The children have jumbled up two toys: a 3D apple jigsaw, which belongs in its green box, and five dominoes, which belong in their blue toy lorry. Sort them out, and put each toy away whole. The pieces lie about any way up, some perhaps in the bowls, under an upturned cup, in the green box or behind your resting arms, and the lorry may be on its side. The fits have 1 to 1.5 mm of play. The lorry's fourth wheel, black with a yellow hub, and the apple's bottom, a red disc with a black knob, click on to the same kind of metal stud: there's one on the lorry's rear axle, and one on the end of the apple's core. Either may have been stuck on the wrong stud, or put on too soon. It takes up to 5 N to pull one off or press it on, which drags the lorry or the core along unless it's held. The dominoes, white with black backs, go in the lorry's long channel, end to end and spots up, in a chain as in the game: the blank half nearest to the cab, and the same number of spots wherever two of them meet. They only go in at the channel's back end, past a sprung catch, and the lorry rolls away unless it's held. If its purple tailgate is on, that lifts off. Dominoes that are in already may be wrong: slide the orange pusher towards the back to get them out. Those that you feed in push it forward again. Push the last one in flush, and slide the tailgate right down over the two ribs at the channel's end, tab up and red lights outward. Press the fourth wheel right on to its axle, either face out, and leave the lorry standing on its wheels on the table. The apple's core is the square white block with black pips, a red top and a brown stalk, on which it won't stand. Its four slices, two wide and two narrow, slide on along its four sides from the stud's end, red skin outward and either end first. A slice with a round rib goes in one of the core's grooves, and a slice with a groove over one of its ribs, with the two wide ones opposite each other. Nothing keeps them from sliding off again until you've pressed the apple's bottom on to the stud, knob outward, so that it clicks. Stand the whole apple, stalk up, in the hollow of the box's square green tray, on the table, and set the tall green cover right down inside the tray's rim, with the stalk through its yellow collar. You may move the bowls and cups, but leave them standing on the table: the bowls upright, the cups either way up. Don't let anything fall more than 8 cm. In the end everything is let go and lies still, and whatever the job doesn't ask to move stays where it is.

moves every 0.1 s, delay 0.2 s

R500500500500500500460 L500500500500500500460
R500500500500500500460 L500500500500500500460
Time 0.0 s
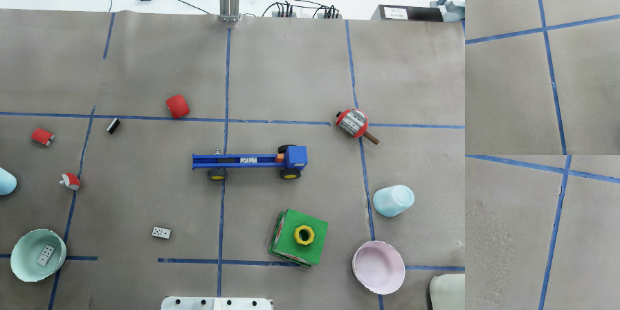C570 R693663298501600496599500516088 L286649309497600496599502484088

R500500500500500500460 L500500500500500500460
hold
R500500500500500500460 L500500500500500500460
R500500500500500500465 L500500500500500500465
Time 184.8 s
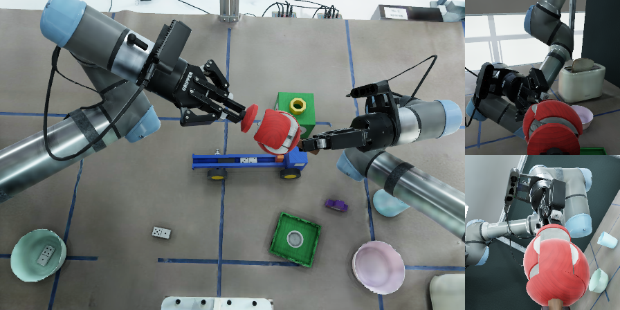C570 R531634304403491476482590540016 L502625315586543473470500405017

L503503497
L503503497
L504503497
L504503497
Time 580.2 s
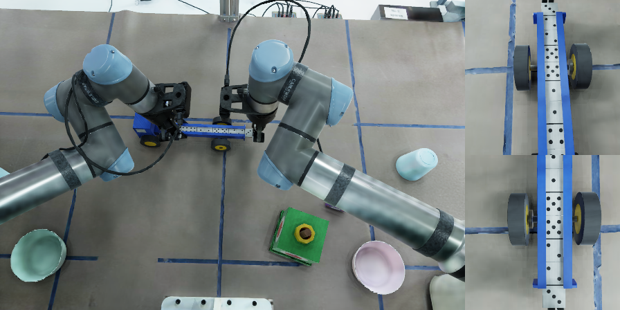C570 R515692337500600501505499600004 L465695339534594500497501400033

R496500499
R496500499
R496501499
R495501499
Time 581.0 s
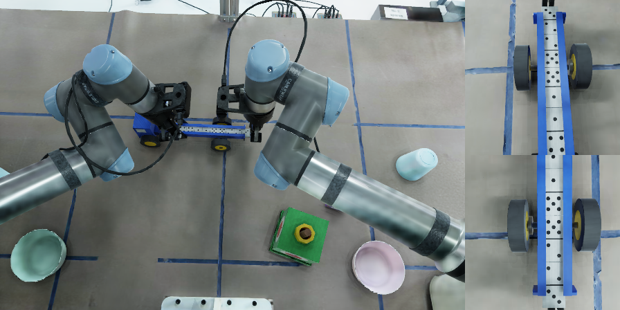C570 R513692337500600501505499600004 L465695339534594500497501400033

R495500500
R496500499
R496500499
R496500499
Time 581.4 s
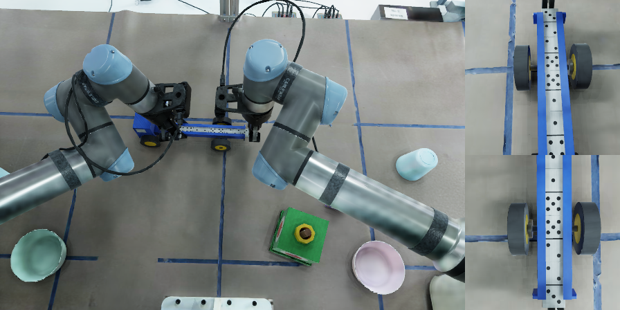C570 R512692337500600501505499600004 L465695339534594500497501400033

R495501499
R495501499
R496501499
R496500499
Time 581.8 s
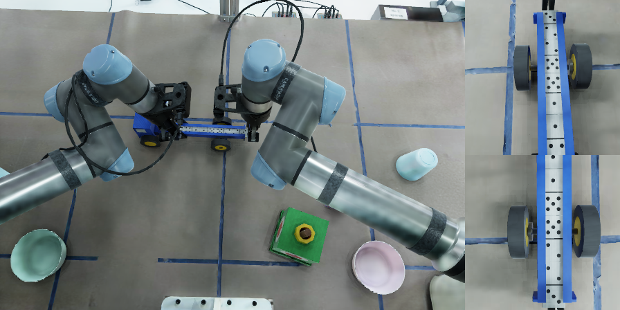C570 R511692337500600501505499600004 L465695339534594500497501400033

R496500499
R495500499
R495500499
R495500499
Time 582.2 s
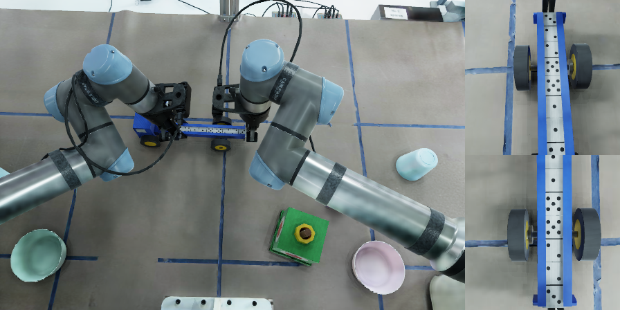C570 R511692337500600501505499600004 L465695339534594500497501400033

R496500499
R497500500
R498500499
R500500500
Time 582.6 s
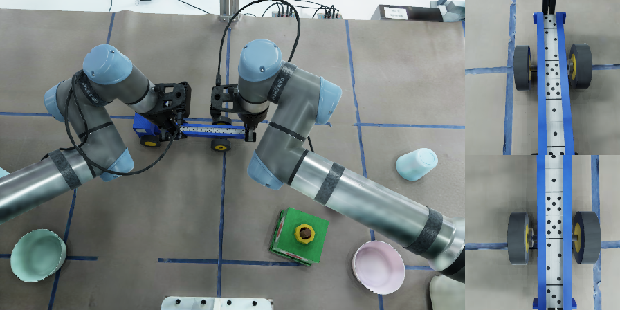C570 R510692337500600501505499600004 L465695339534594500497501400033

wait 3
R504493500
R509487500
R511473500
R512461501
R511456500
R509453500
R512457495500504500496
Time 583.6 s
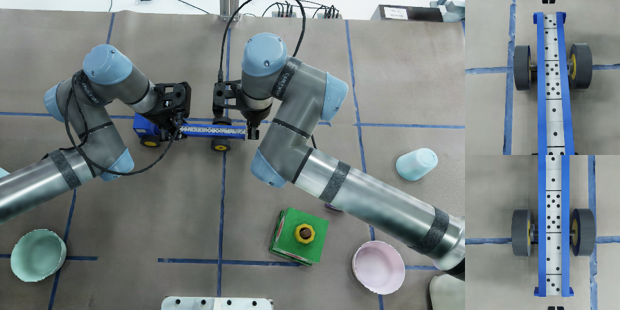C570 R512687337500600501504499600004 L465695339534594500497501400033

R516462490500508500514
R525462481500515500530
R533461473500521500530
R540458467500525500533
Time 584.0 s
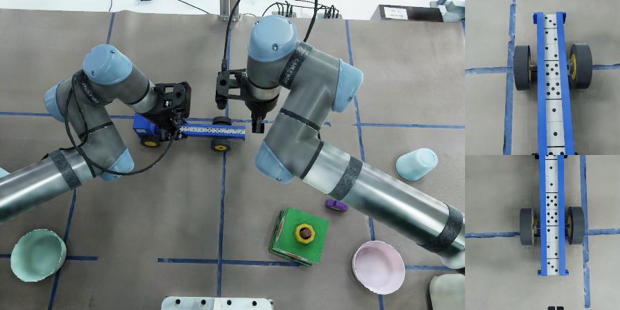C570 R514677336500600501507499600003 L465695339534594500497501400033

R544456463500528500522
R535466471500522500508
R525476480500516500500
R515486488500509500500
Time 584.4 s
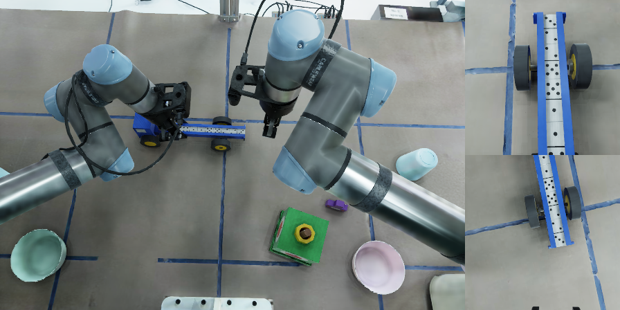C570 R522667329500600501526499597035 L465695339534594500497501400033

R509493494500505500500
R505497497
R503498499
R502499500
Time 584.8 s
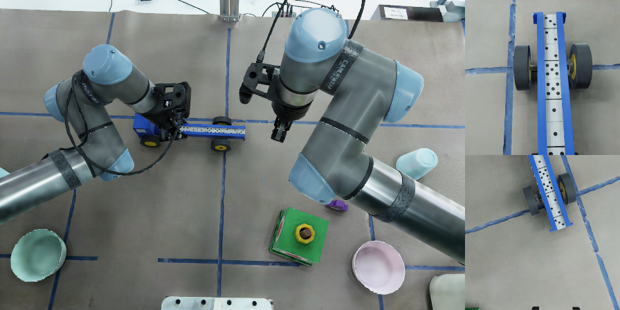C570 R526663325500600501536499593035 L465695339534594500497501400033

hold
hold
hold
R500501500
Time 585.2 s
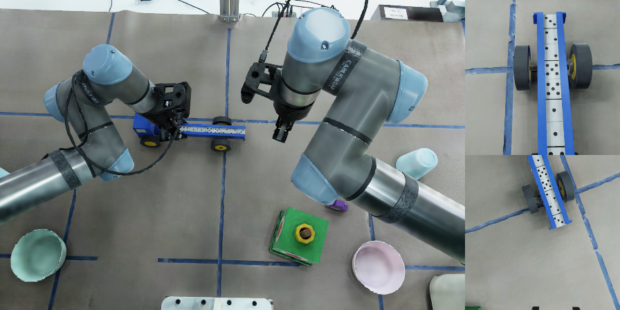C570 R527662324500600501537499593035 L465695339534594500497501400033

R503503498500502500500
R506507495500506500500
R511510491500511500500
R515514487500516500500
R519518482500521500500
R524520478500525500500
R528522475500529500500
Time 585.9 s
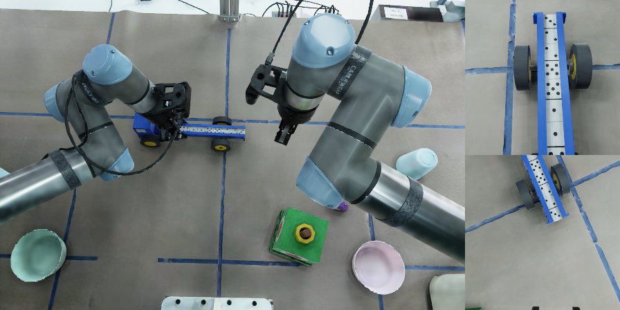C570 R530664323500600501544499590035 L465695339534594500497501400033

R531523472500533500500
R534524469500536500500
R536524466500538500500
R538523464500540500500
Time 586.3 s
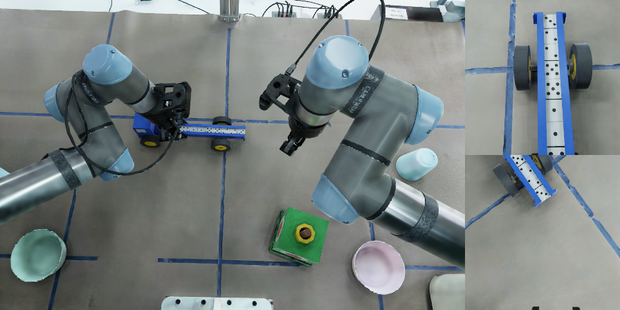C570 R536669317501600501564499577035 L465695339534594500497501400033

R539522463500541500500
R540520463500541500500
R540518462500542501500
R539515463500541501500
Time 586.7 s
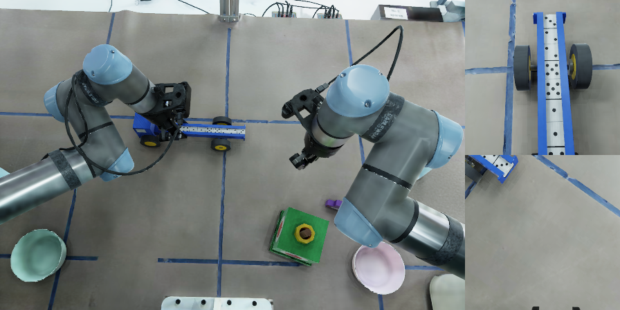C570 R545675309501600500585499552035 L465695339534594500497501400033

R538513463500541501500
R536510464500539500500
R534508466500537500500
R531506469500534500500
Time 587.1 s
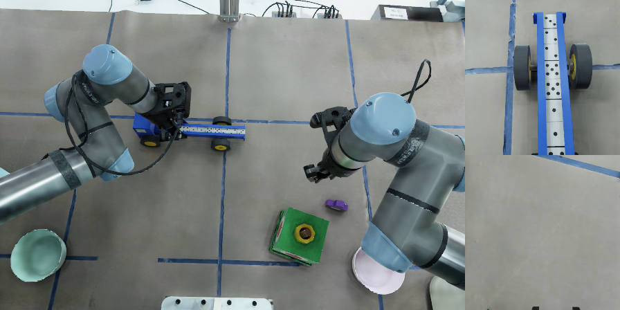C570 R555679300500600500598499520035 L465695339534594500497501400033

R528505472500531500500
R524503475500528501500
R520502478500524501500
R516501482500519501500
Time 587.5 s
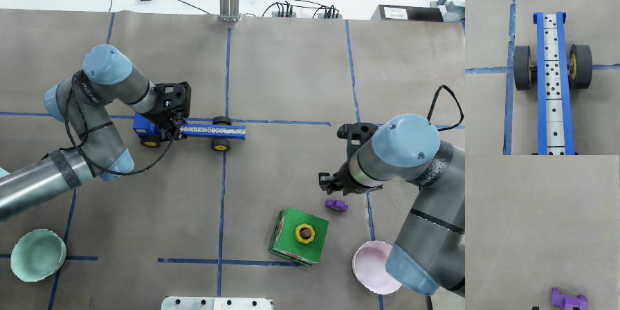C570 R563681293501600500600499491035 L465695339534594500497501400033

R511501487500514500500
R506501491500509500500
R503501495500505500500
R501500497
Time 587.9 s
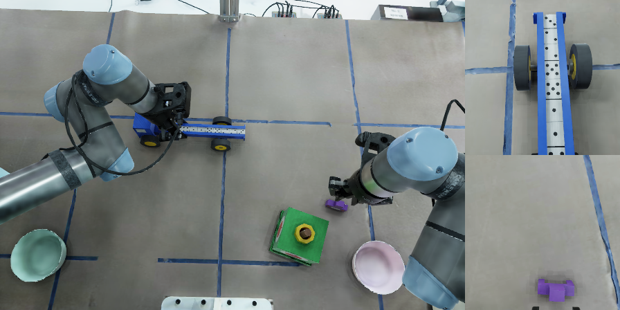C570 R567681288500600500597500474035 L465695339534594500497501400033

hold
hold
hold
hold
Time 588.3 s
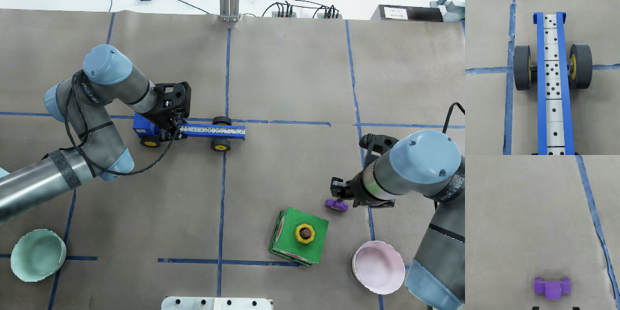C570 R568681287500600500596500471035 L465695339534594500497501400033

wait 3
R500506501
R500512501
R501517501
R501520501
R501520501
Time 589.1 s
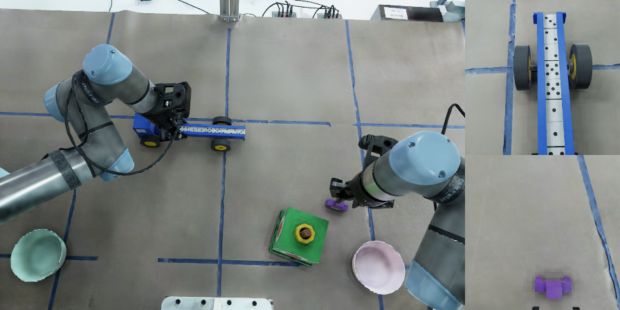C570 R567682287500600500596500471035 L465695339534594500497501400033

R501519501
R501517501
R501516501
R501514501
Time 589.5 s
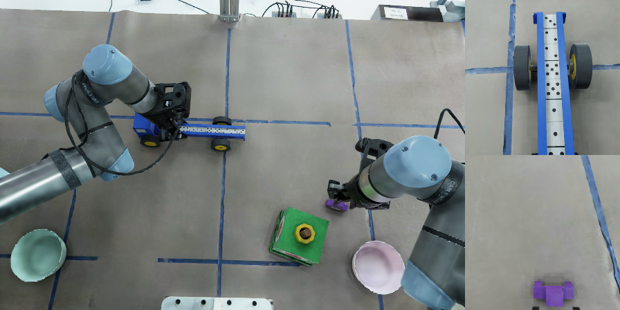C570 R567686287500600500596500471035 L465695339534594500497501400033

R501512501
R501511501
R500510500
R500510500
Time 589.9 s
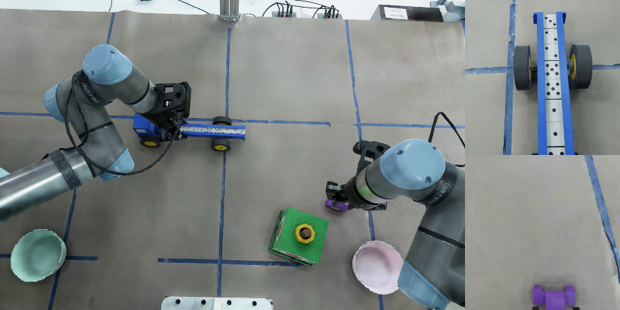C570 R567690287500600500596500471035 L465695339534594500497501400033

R500509500
R501508500
R501508501
R501507501
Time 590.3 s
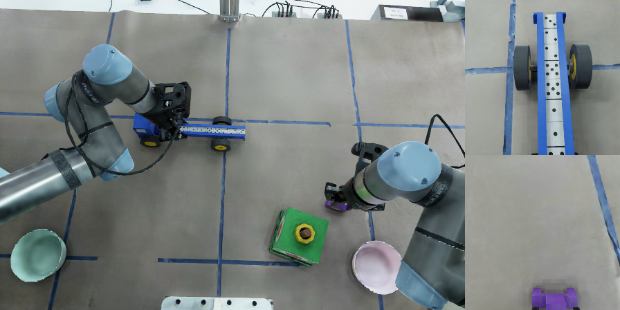C570 R567692287500600500596500471035 L465695339534594500497501400033

R501507501
R500506500
R500506500
R500505500
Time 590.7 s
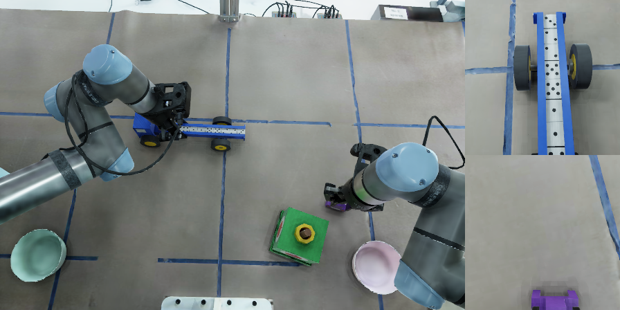C570 R568693288500600500596500471035 L465695339534594500497501400033

R500505500
R501505500
R501505501
R501505501
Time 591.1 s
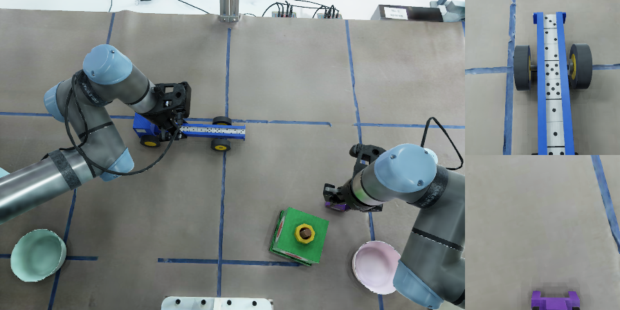C570 R567694287500600500596500471035 L465695339534594500497501400033

R501505501
R500505500
R500505500
R500504500
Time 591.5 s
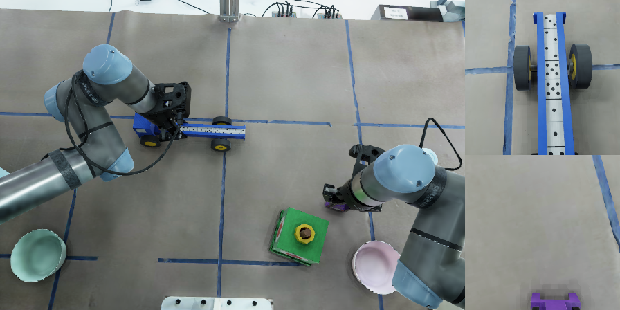C570 R567695288500600500596500471035 L465695339534594500497501400033

R501503500
R501502500
R501502500
hold
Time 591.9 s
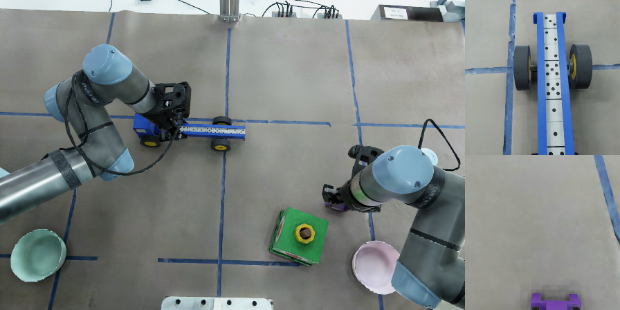C570 R567696287500600500596500471035 L465695339534594500497501400033

R501501500500501500466
R500501500500501500466
R500500500500501500466
hold
R500500500500500500478
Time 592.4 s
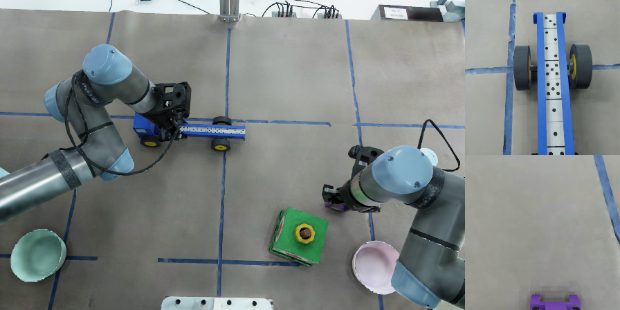C570 R568696287500600500595500470029 L465695339534594500497501400033

R500500500500500500480
R500500500500500500480
R500500500500500500480
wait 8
R499484501500499500490
R498468502500498500490
R489457509500492500490
R481451516500487500490
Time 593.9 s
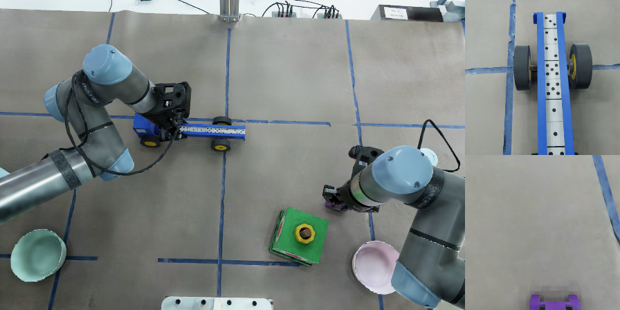C570 R568696287500600500595500470021 L465695339534594500497501400033

R470451524500481500490
R463452530500477500490
R458453534500474500490
R455453536500472500490
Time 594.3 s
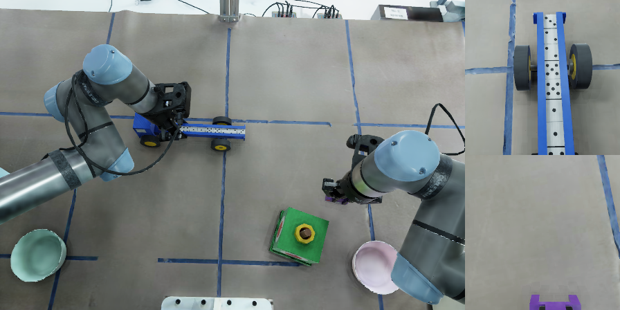C570 R564685291500600500598500479021 L465695339534594500497501400033

R454453537500471500490
R453454538500471500490
R454454538500471500490
R453454538500471500490
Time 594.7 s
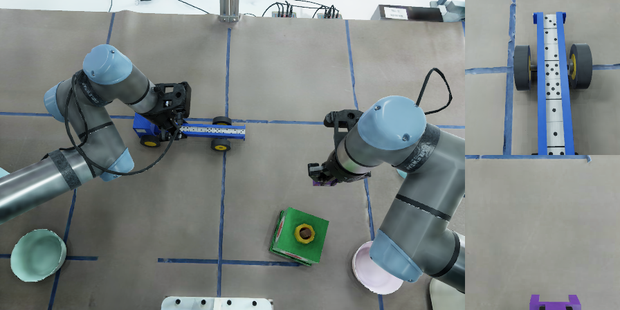C570 R554674299501600500600499502021 L465695339534594500497501400033

R454454538500470500490
R454454538500470500490
R465465529500477500490
R476475520500485500490
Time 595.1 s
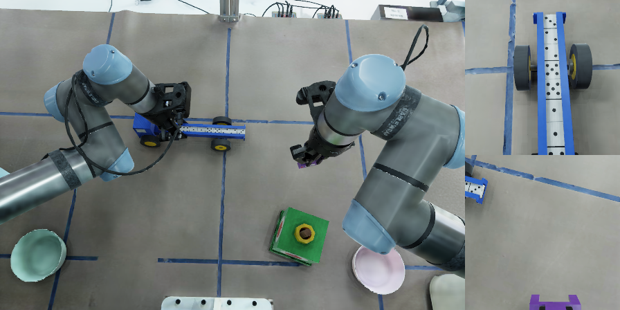C570 R543664308501600500597499526021 L465695339534594500497501400033

R486485512500492500490
R493492506500496500490
R497496504
R499498502
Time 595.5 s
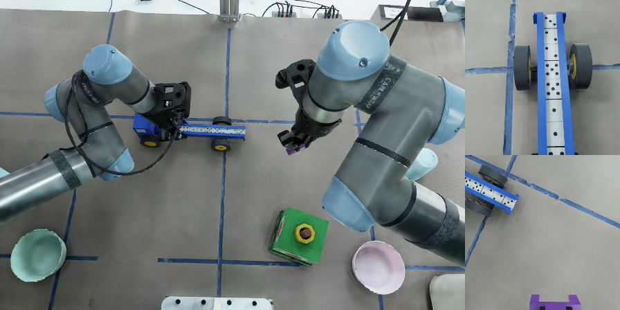C570 R536657314501600500591499541021 L465695339534594500497501400033

R499499502
hold
hold
hold
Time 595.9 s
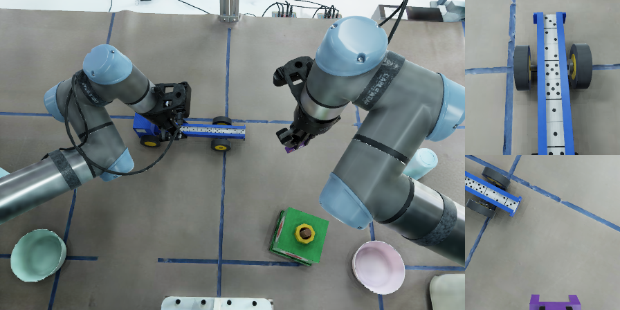C570 R535657315501600500591499542021 L465695339534594500497501400033

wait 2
R499501500500499500490
R496505504500495500490
R490510509500488500490
R483516515500481500490
R475522520500473500490
R469528525500467500490
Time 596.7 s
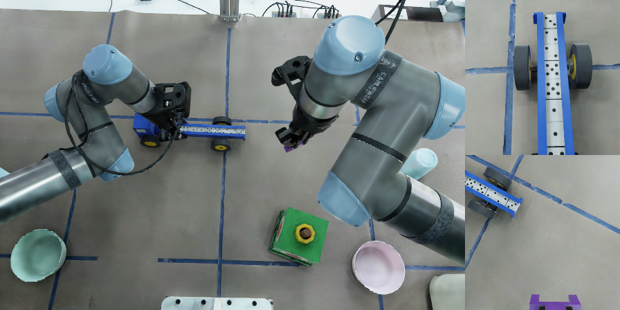C570 R534657316501600500589499545021 L465695339534594500497501400033

R464532528500461500490
R460535531500457500490
R458537532500454500490
R458538532500453500490
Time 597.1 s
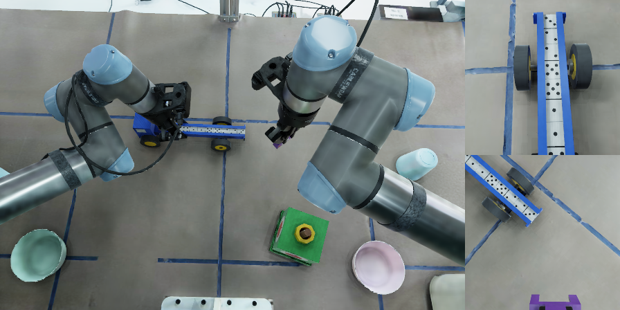C570 R528664322501600500575499566021 L465695339534594500497501400033

R459537530500453500490
R461535528500455500490
R464531524500458500490
R469527520500463500490
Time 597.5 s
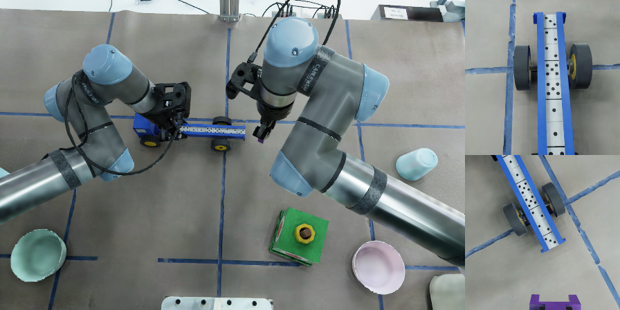C570 R519673330501600500545499590021 L465695339534594500497501400033

R474522516500469500490
R481516511500477500490
R487510507500485500490
R492506503500491500490
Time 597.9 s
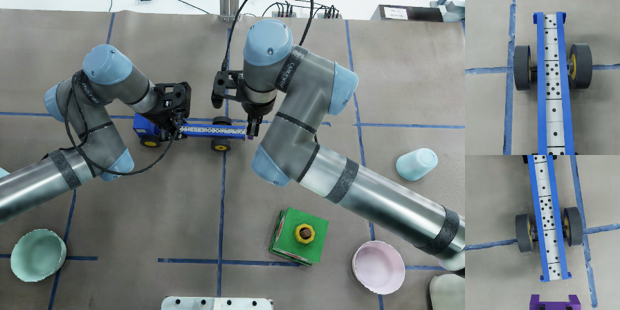C570 R511679336500600501514499599021 L465695339534594500497501400033

R495503501500496500490
R497502500
R498501499
hold
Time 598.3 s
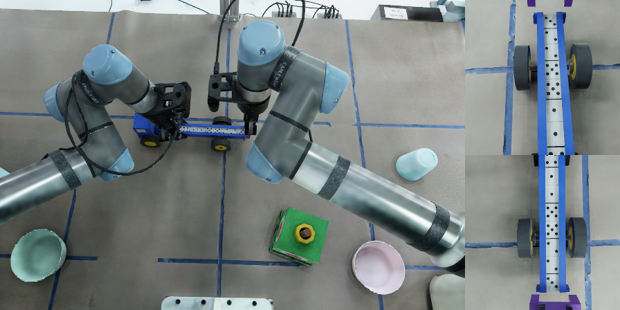C570 R509681337500600501505499600021 L465695339534594500497501400033

hold
hold
hold
hold
R500500500
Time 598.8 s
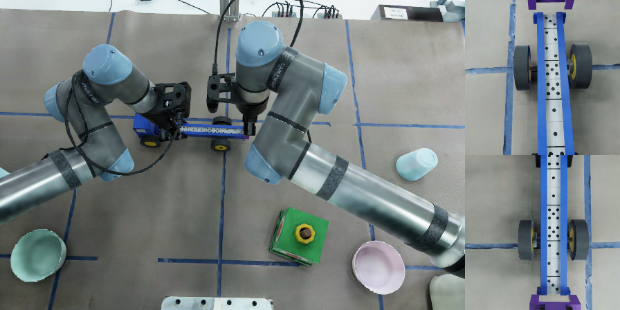C570 R509682337500600501504499600021 L465695339534594500497501400033

R499500500
R498501501
R498502501
R497502501
R497503501
R497504500
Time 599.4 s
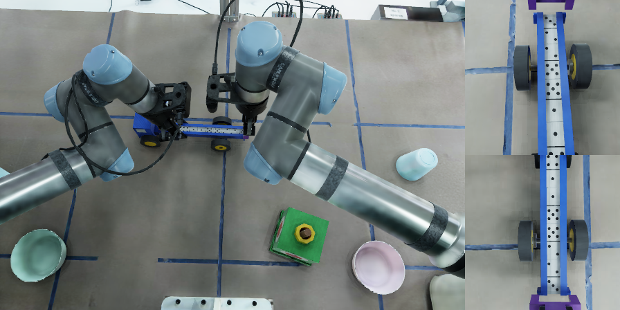C570 R508682337500600501505499600021 L465695339534594500497501400033

R498504500
R498504500
R499503500
R499503501
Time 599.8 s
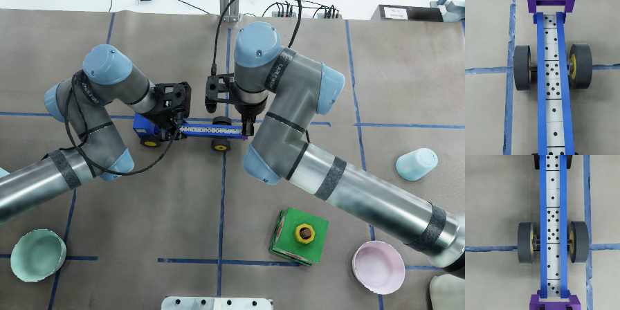C570 R508682337500600501505499600021 L465695339534594500497501400033

R499502501
hold
hold
hold
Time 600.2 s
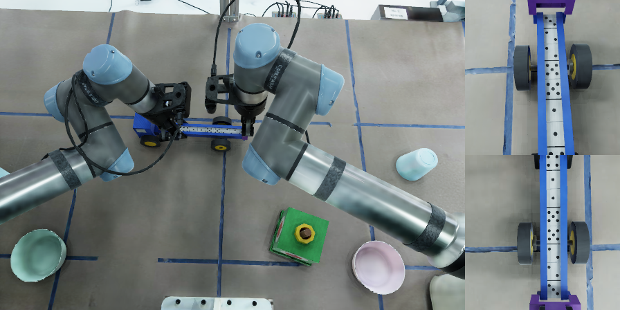C570 R508683337500600501505499600021 L465695339534594500497501400033

R499501500499499500490
hold
R500501500
R500501500
R501502500
hold
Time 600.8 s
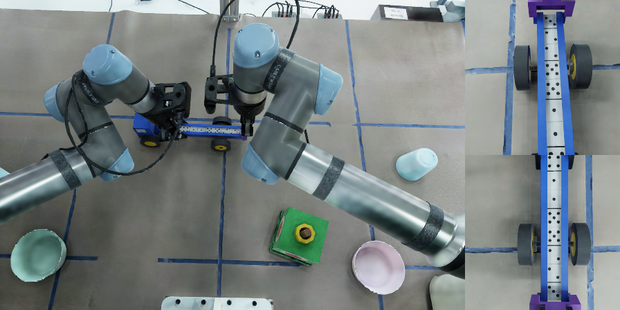C570 R507683337500600500504500600021 L465695339534594500497501400033

R501502501
R501502501
R501503501
R501504501
R500503500
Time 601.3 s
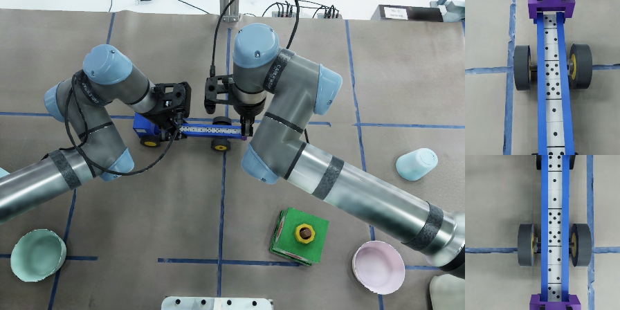C570 R507684337500600500504500600021 L465695339534594500497501400033

R500504500
R500504500
R500504500
R500504500
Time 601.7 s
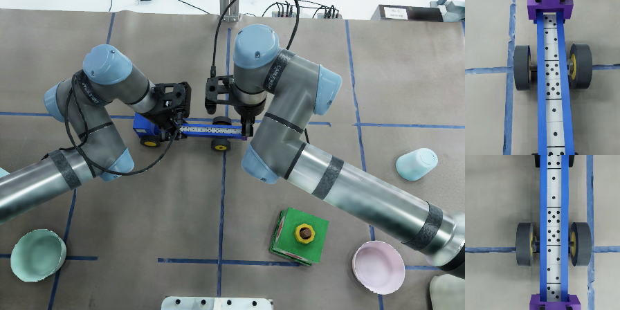C570 R508685337500600500504500600021 L465695339534594500497501400033

R500503500
R499503499
R499503499
R499504499
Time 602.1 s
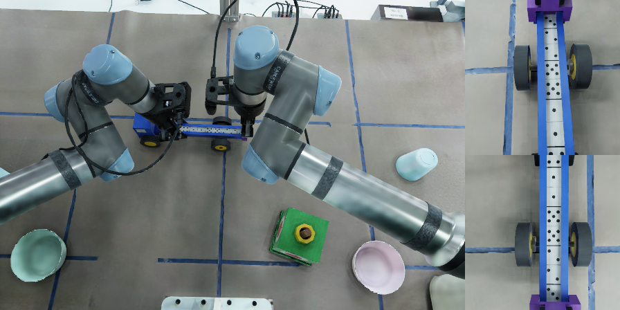C570 R508685337500600500504500600021 L465695339534594500497501400033

R500504499
R500504500
R500504500
R500504500
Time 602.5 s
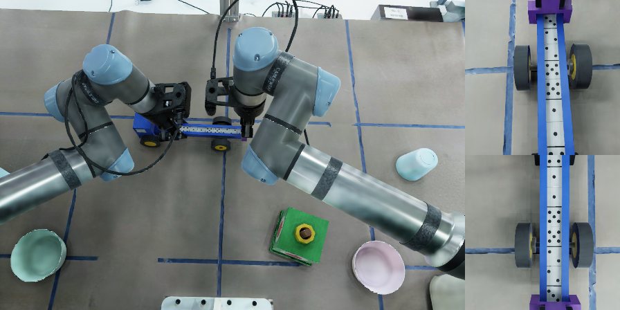C570 R507686337500600500504500600021 L465695339534594500497501400033

R500504500
R500504499
R500504499
R500504499
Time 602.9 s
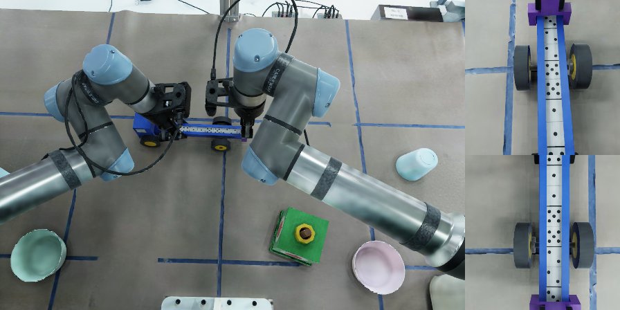C570 R507687337500600500504500600021 L465695339534594500497501400033

R500503499
R500503500
hold
hold
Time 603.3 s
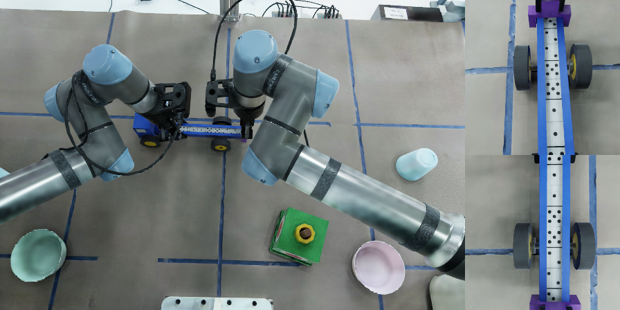C570 R507688337500600500504500600021 L465695339534594500497501400033

hold
R500501500500500500514
R500501500500500500510
R500501499500500500510
R500501499501500500510
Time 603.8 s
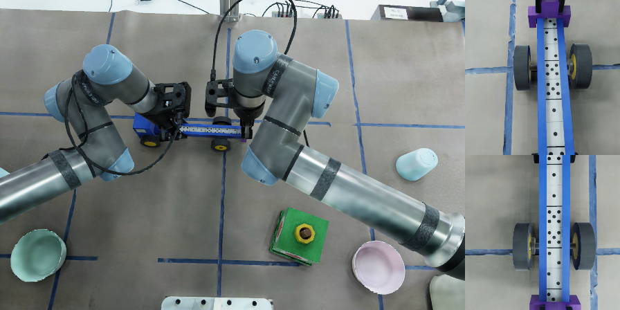C570 R507688337500600500504500600021 L465695339534594500497501400033

R501501499500500500508
hold
hold
hold
